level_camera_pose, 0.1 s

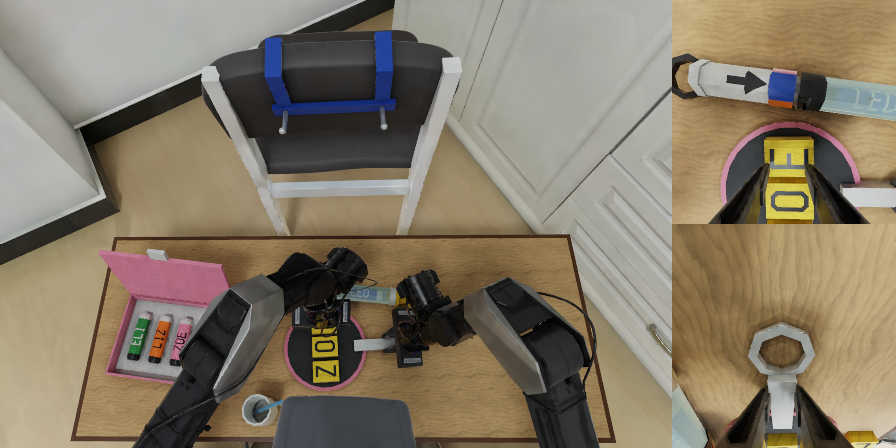R 85 963 161, -45 89 -2, 5 1 -100, 22. L -47 936 198, -1 100 -2, 100 1 5, 35. Camera 1276, -2 91 41, 100 2 0
R521741290455589498505501400022 L488734300499600498600501505035

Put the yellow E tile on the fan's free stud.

R522742290456590498505500400009 L489733300501600499600499505034
